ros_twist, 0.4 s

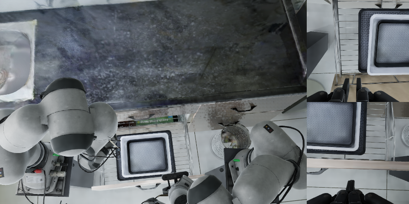R -100 -141 -141, 22 2 -97, 17 -98 2, 0. L 62 220 -104, -16 -11 -98, 14 -99 9, 15. Camera -148 -22 1326, 32 0 -95, 3 -100 1

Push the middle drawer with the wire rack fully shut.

right_twist: {linear: {x: -0.014, y: -0.002, z: -0.038}, angular: {x: 0.02, y: -0.01, z: 0.00}}
right_gripper: {position: 0.000}
left_twist: {linear: {x: 0.000, y: 0.000, z: 0.004}, angular: {x: 0.00, y: 0.00, z: 0.00}}
left_gripper: {position: 0.016}
